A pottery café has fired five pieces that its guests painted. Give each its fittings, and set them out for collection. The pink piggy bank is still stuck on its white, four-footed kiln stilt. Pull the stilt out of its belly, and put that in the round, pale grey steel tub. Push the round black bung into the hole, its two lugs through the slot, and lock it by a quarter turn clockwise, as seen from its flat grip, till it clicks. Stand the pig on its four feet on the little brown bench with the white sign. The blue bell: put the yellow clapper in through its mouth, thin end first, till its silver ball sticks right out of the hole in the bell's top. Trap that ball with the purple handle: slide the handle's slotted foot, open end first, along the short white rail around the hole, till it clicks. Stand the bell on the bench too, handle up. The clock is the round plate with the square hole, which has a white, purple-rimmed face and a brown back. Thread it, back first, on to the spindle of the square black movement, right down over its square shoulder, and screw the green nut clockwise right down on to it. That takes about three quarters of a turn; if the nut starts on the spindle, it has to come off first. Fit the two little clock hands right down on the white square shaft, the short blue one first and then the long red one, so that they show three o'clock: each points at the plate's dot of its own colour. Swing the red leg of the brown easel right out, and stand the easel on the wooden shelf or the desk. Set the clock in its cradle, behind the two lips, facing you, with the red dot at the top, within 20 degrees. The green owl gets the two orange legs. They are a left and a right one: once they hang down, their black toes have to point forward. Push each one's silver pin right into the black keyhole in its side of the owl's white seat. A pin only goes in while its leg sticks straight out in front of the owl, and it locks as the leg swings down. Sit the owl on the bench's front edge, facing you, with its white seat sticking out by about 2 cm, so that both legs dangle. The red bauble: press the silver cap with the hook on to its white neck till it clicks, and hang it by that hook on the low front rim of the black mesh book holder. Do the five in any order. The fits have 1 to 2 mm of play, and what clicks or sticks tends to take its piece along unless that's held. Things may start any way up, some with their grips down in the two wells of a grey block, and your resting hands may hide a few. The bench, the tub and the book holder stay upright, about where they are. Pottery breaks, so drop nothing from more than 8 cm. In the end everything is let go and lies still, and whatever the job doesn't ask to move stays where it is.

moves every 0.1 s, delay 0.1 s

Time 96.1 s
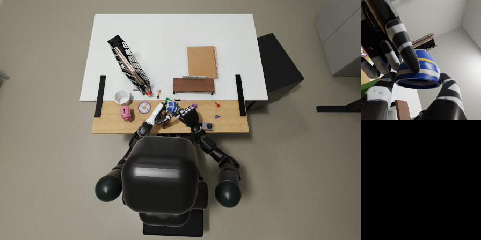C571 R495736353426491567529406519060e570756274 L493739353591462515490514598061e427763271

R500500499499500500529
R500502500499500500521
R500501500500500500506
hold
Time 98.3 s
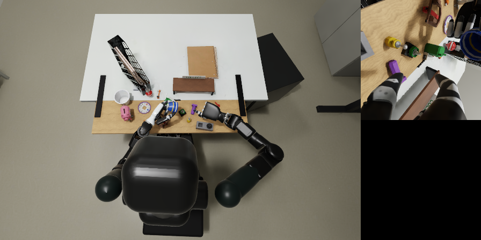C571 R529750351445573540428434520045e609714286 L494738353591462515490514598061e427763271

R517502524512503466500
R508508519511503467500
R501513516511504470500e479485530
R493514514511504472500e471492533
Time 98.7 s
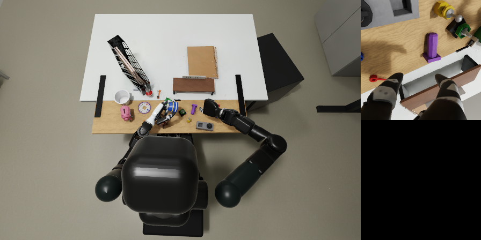C571 R539756358485585551407470521045e607706294 L494738353591462515490514598061e427763271

R488509514511504477500
R482508512510503482500
R482512505505502487500
R482512502503502492500
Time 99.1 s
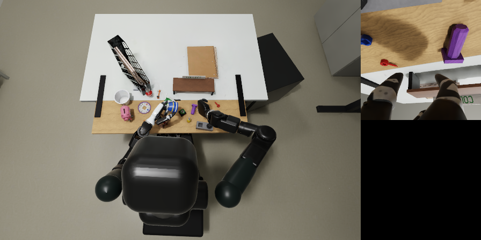C571 R539762363518578560404501527045e598706303 L494738353591462515490514598061e427763271

R487505502502501497500
R492502500
R497500501
R500500501
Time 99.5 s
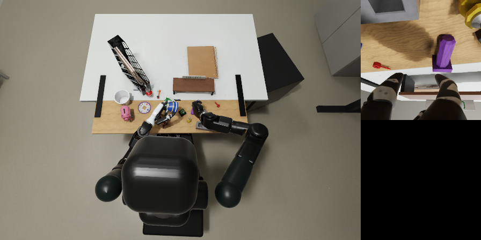C571 R534764363521576561404504527045e592709307 L494738353591462515490514598061e427763271

hold
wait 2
R490505503
R480509504501499500500
R479508502
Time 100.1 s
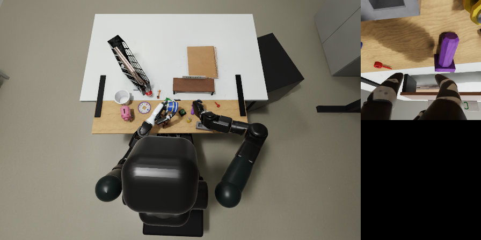C571 R533765365523575562404505529045e591710308 L494738353591462515490514598061e427763271

R480510500
R484512502
R486513502
R487511500
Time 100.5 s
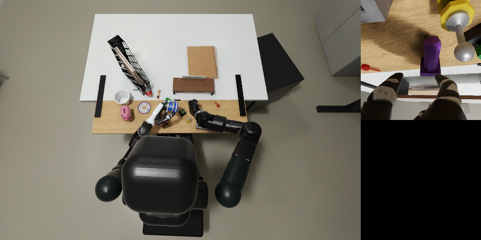C571 R528768366523575563404505528045e586712310 L494738353591462515490514598061e427763271

R491510500
R495509501
R498510501
R498509501
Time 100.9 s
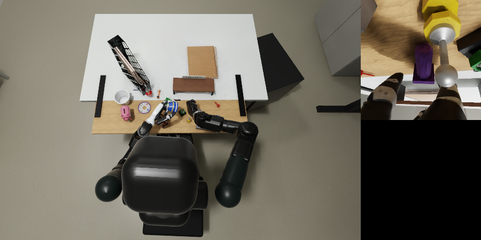C571 R526771367522575563404505528045e583714310 L494738353591462515490514598061e427763271

R498507500
R498506499
R498506500
R498505499
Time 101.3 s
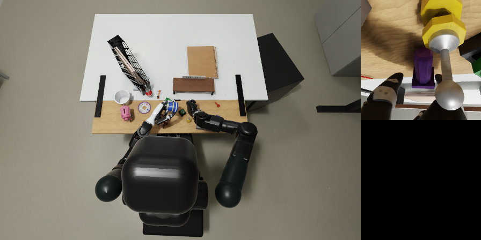C571 R526773368522575562404505528045e583715310 L494738353591462515490514598061e427763271

R498503499
R498502499
R498502499
R498502499
R498501499
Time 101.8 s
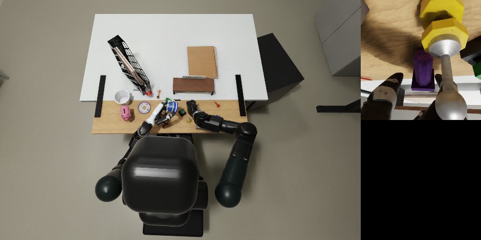C571 R526773368522575562404505528045e583716310 L494738353591462515490514598061e427763271

R499501499
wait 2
R499501499
R499501499499499500500
R499501499499499500460
R500500500499500499460
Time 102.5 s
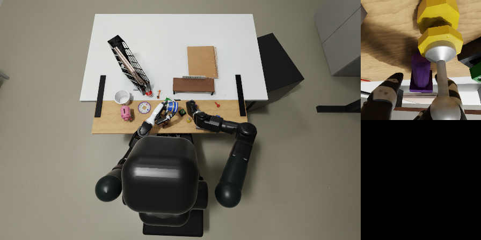C571 R525774368521575563404504527033e582716310 L494738353591462515490514598061e427763271

R500500500499500499486
R500500499499500500486
R500501499499500500486
hold
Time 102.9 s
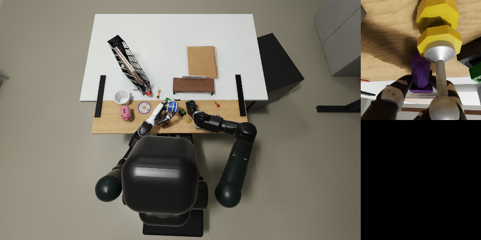C571 R525774368521575562404504527020e582716310 L494738353591462515490514598061e427763271

hold
hold
hold
R504478499499502502490 L506505498505504508490
R508457499498503503490 L511510497510509517490
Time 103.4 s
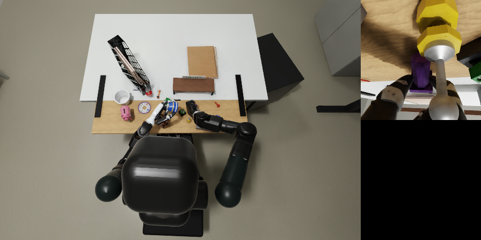C571 R525774367521577561404505527020e583715310 L494739353592464514490513599061e426763272

R520455497492508513490 L515512496513511525490
R534462498486515521490 L515511498514511528490
R542476495483519523490 L517510497512509530490
R541483494482521522490 L518509497511507532490
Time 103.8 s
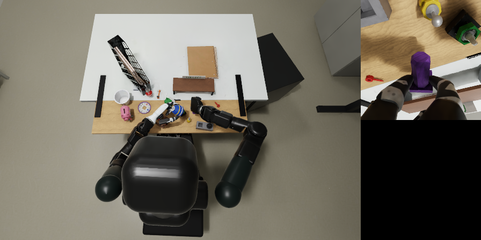C571 R529760363507590544409488539020e592708308 L500745351600495497503495600061e421759281

R534489491481520522490 L521505496508504531490
R529491491481519523490 L522503496506502531490e541499516
R525494491481519523490 L524503494503499531490e575510499
R522497491481520523490 L532500491498495525490
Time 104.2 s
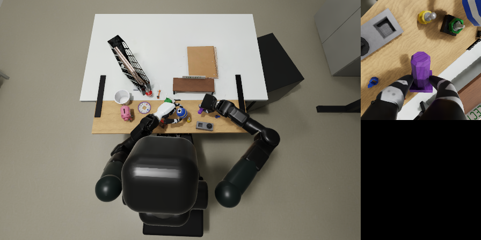C571 R537753357477596516432473568020e603706298 L504753352586552499509487599061e428755290

R516500489480520523490 L535512486495495520490
R512503488480519523490 L530523488494494517490e557500488
R507506487479519523490 L519531492495496509490e537505480
R504508486479519523490 L513532494
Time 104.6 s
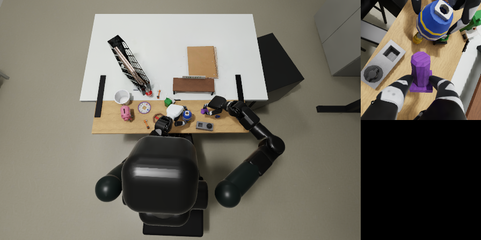C571 R539751353449586501457474587020e608710291 L513759348570571503504492600061e449756286

R497510485480517523490 L503528497
R491512484480516523490 L498523498e510507480
R489514485482514519490 L499511498e514504482
R489515486484511515490 L502504497
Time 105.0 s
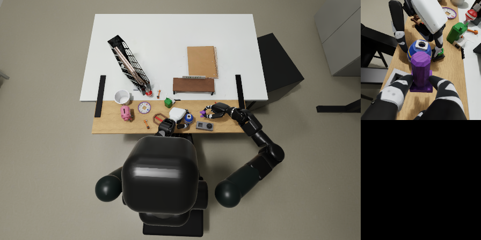C571 R537751349423563496486489598020e609717284 L514768348569572502504493600061e453758280

R488513490489508511490 L502501498
R488510493493506508490
R492506495496503505490 Le506500495
R497503497 Le506500495
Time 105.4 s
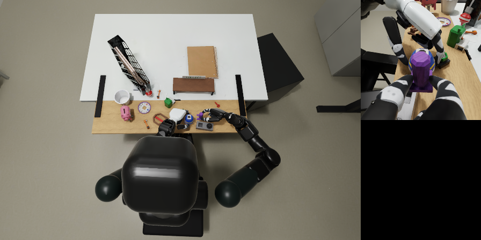C571 R533755346414550497498501600020e608724280 L515769347570572501504494600061e455759278

L502500499
hold
hold
hold
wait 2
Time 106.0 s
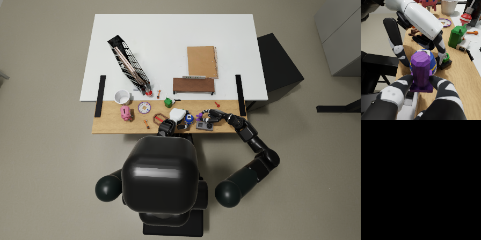C571 R532755345413549497498502600020e608725279 L515769347570571501504494600061e457759277

hold
L500502500502501501490
L502504500503502503490
R498502500500500499490 L500508500502501503490
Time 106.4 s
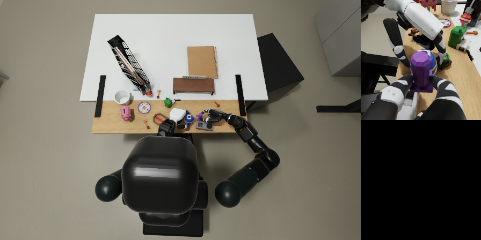C571 R532755345413549497498502600020e608725279 L515769347569572502504492600061e457759276

R495503500 L498510501
R491505499 L497511500
R490507499 L498511499
R492505498 L499508499
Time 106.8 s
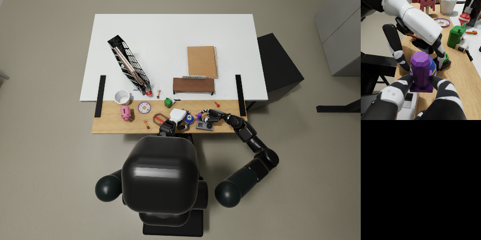C571 R531756346413549498499502600020e607726279 L515772348569573503505491600061e456759276

R493505499 L500507499
R494506500 L500506499
R493507499 L500506499
R493506499 L500506499
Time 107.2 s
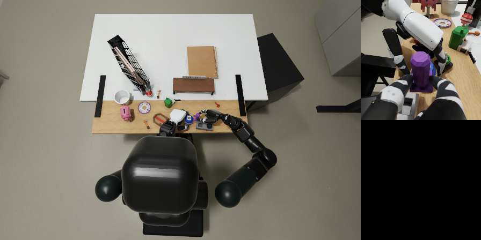C571 R528758346413549498498502600020e605727280 L515775348568573503504491600061e456760275

R494506500 L500507499
R496505500 L499506499
R497504500 L499506499
R499503500 L499504499
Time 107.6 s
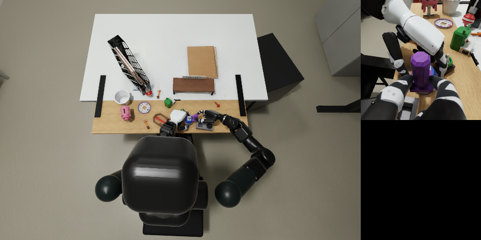C571 R526759345413549497498502600020e604728281 L515776348568573503505491599061e456760274

R499503500 L499504499
R500502499 L499504498
R500502499 L499504498
L499504498
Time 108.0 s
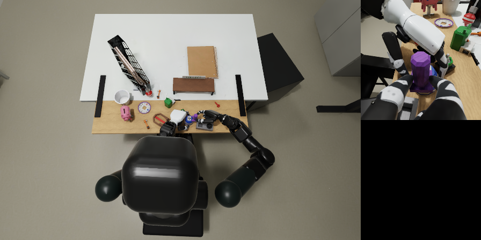C571 R526759345413549497498502600020e604729281 L515776348569573504505491599061e456760274

L499504498
L499503499
L499503499
L499503499
L499503499
R501503501500501499490 L499503499
R502505503 L499503499
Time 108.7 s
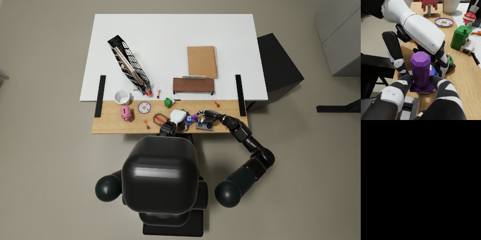C571 R526760346413550498498501600020e604729281 L515776348569572504505490599061e456760274

R502506502499501500490 L499503499
R501504501 L499503499
R499503499 L499503499
R497500500 L499503499
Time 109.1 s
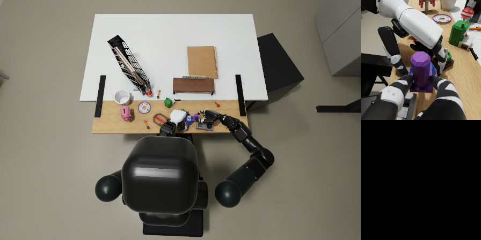C571 R527761346413550499500503600020e604729281 L515776348569572504505490599061e456760274

R495498500 L499503499
R493498500 L499503499
R492499500 L499503499
R500500500 L499502499
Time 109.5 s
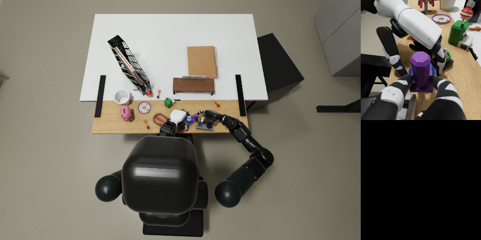C571 R526762347413550499501503600020e603729281 L515776348569572504505490599061e456760274

R500500500500500500490 L499502499
L499503499
L499502499
R502498498 L499502499
R504496496 L499503499
R504496496 L499502499
R502500497 L499502499
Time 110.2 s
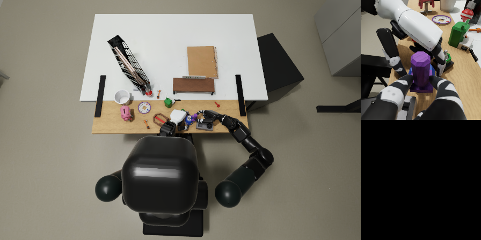C571 R526761346413550499500502600020e603730281 L515776348569572504505490599061e455760274

R500502499 L499503499
R499503499 L499502499
R499503499 L499502499
R498500500 L499502499
R496499500 L499502499
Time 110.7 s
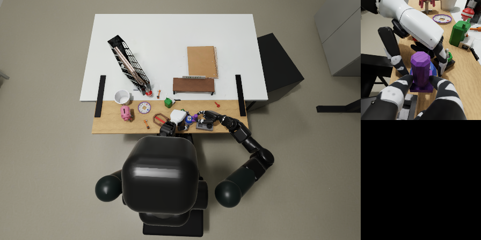C571 R526762346413550499500502600020e604730280 L515776348569572504505490599061e455760274

R495498500 L499502499
R493499500 L499502499
R492500500 L499502499
R491500500 L499502499
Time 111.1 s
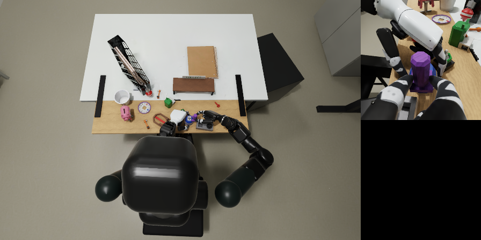C571 R525762346413550500501502600020e603730281 L515776348569572504505490599061e455760274

R494501499 L499502499
R493501499 L499502499
R492501499 L499502499
R494501499e499497505 L499502499
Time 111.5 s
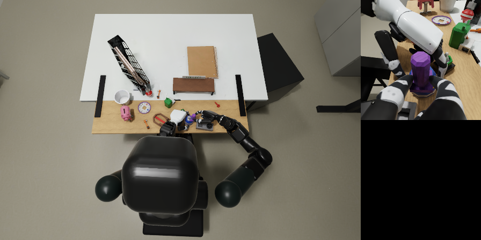C571 R523762347413550500502502600020e602730281 L515776348569572504505490599061e455760274

R500500500 L499502499
R500500500500500500490 L500502499
L500502499
L500502499
